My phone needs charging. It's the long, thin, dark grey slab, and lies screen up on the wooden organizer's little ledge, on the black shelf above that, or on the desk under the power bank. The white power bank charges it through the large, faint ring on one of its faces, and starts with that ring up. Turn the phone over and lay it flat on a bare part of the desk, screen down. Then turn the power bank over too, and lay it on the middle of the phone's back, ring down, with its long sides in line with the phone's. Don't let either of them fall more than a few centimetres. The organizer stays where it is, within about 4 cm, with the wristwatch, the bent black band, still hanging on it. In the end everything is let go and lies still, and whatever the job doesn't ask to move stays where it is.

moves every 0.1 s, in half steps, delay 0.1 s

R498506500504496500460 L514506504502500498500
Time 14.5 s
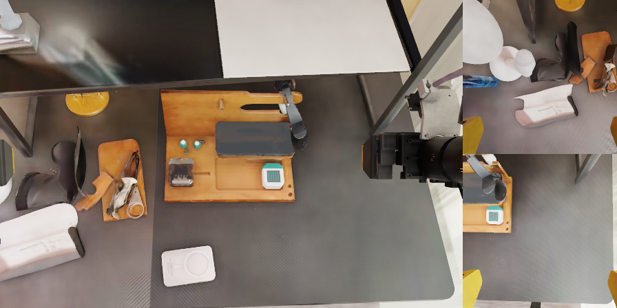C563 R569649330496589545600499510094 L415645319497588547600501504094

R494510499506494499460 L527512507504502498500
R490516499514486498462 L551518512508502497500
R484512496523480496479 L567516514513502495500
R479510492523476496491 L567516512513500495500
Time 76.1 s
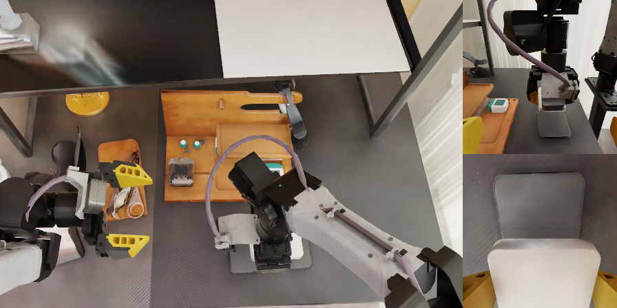C563 R528712303502600499486501599066 L475673313600500502502501400093

hold
hold
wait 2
R498510500
R498518498500498500490
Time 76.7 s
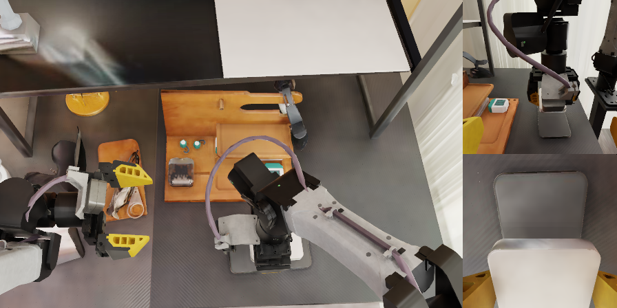C563 R528712303502600499486501599066 L475673313600500502502501400093

R498528496
R499530494498496500490
R498528496
R500520496
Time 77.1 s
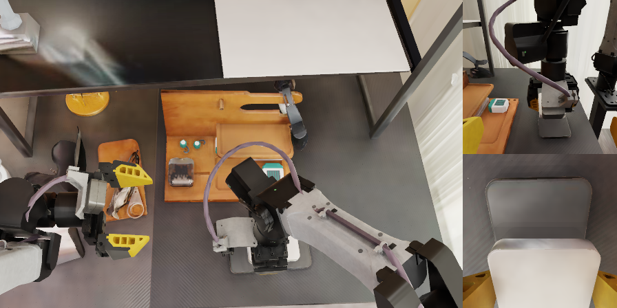C563 R527717303502600500485501599066 L475673313600500502502501400093

R500516496
R500516496
R500518498
R500518496
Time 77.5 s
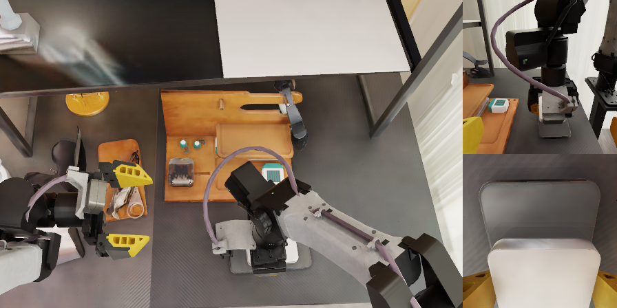C563 R527720303502600500485501599066 L475673313600500502502501400093

R500514496
R502510498
R502506498
R502506496
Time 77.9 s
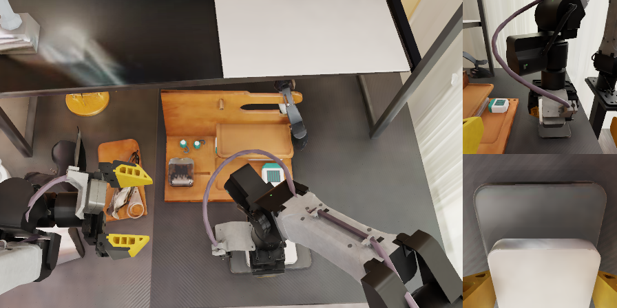C563 R527722303501600500485500599066 L475673313600500502502501400093

R504506496
R504506496
R504506496
R504506496
R504506496
R504506496
R504506496498498498529
R504506496498498498529
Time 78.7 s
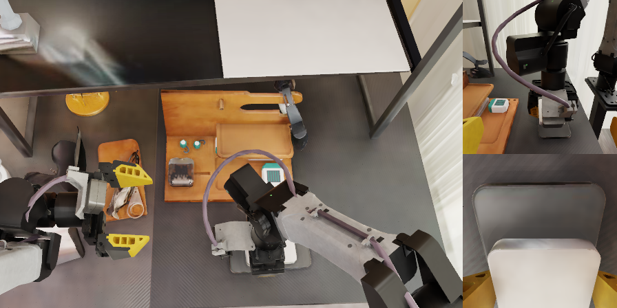C563 R527722303501600500485500599071 L475673313600500502502501400093

R502502496498498498518
R498496502
R498496504
R498494504
R496492504504500502500
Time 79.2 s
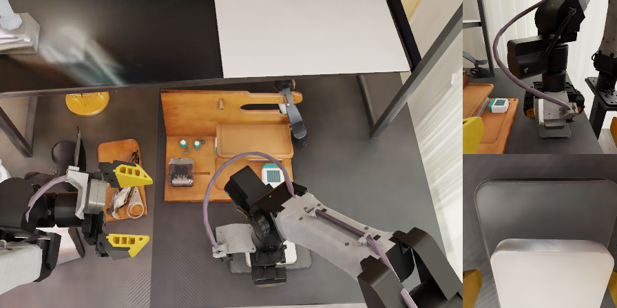C563 R528723302502600498484502599094 L475673313600500502502501400093

R495488506506500505500
R493476507509500507500
R491466511513500510500
R489446513515500512500
R489434513515500512500
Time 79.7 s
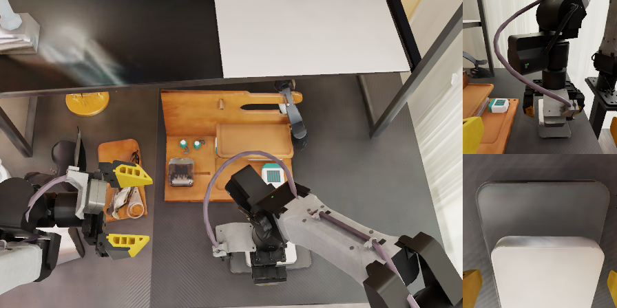C563 R527721303500600501484499599094 L475673313600500502502501400093

R489420513513500510500
R486406519515500512500
R484416520513500510500
R486430517511500509500
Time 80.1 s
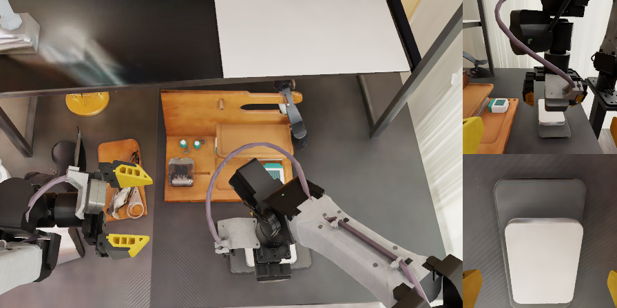C563 R527711303498600504484495599094 L475673313600500502502501400093

R489454513509500507500
R491466511507500507500
R491472511508500505500
R491474511508500505500
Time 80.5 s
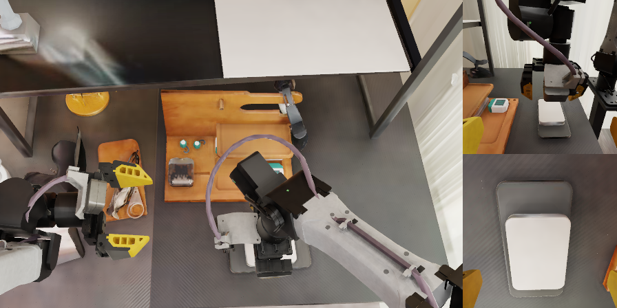C563 R526707304497600506484494599094 L475673313600500502502501400093

R491476509508500505500
R491478509508500505500
R493480507506500505500
R495486506
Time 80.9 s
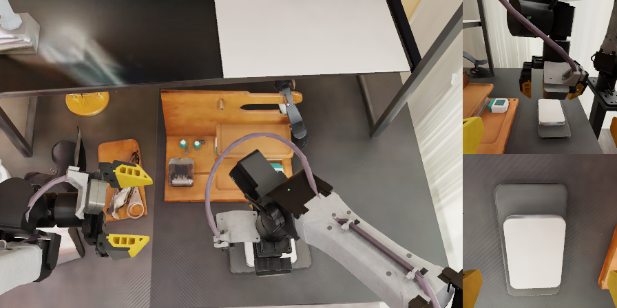C563 R526705305496600507484492598094 L475673313600500502502501400093

R498494502
hold
hold
hold
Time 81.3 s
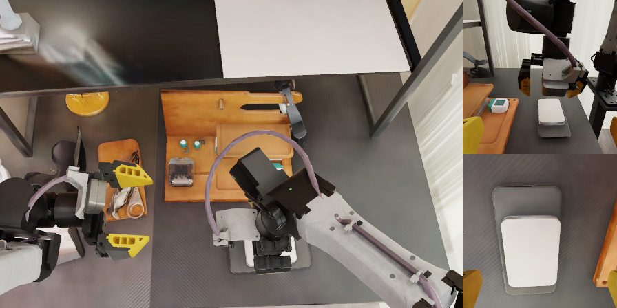C563 R525704306495600509484491598094 L475673313600500502502501400093

hold
hold
hold
hold
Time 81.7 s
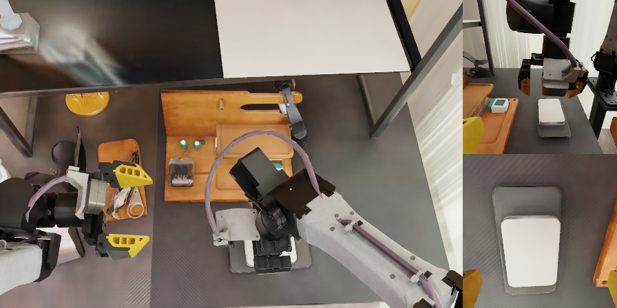C563 R525704306495599509484491598094 L475673313600500502502501400093

hold
hold
hold
hold
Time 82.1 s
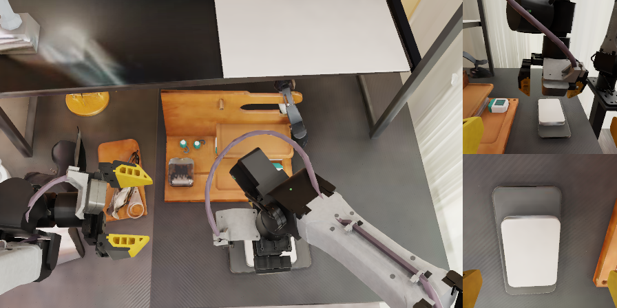C563 R525704306495599509484491598094 L475673313600500502502501400093

hold
hold
hold
hold
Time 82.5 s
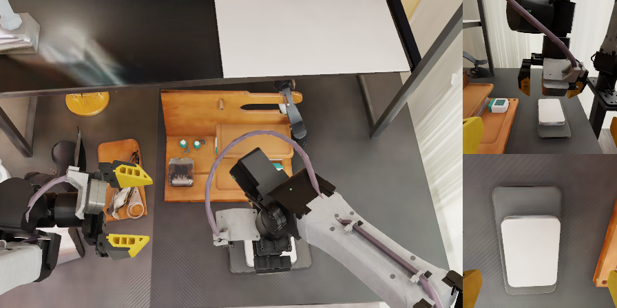C563 R525704306495599509484491598094 L475673313600500502502501400093

done
